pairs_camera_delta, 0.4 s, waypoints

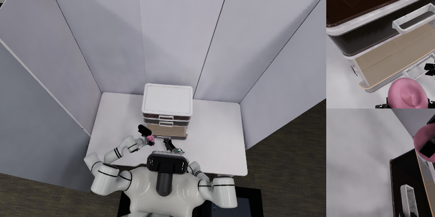R 16 243 1441, -48 -40 78, 7 -91 -42, 12. L -99 226 1363, 22 8 97, 85 48 -23, 55. Camera 1453, 2 -46 -89

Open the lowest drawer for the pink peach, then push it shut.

R: position x=-2 y=+28 z=-13 rotation rx=-0.1 ry=+0.0 rz=+0.1 grip=-12 | L: position x=+24 y=-16 z=+9 rotation rx=+1.5 ry=-1.1 rz=-4.0 grip=-2
